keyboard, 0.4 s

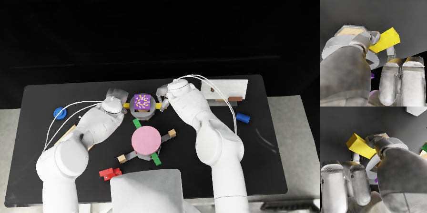R -10 1186 537, -11 96 -27, 4 -27 -96, 21, tips -53 -77 196, -50 -106 196, -30 -76 98, -10 -80 91, 9 -86 81. L -186 1185 537, -4 100 7, -14 -7 99, 20, tips -44 81 191, -44 110 192, -25 80 97, -5 82 92, 13 87 82. Camera 1240, -1 91 41, 100 2 0

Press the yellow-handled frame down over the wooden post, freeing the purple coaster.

R> f14 w1 z17 L> a1 f15 w1 z18
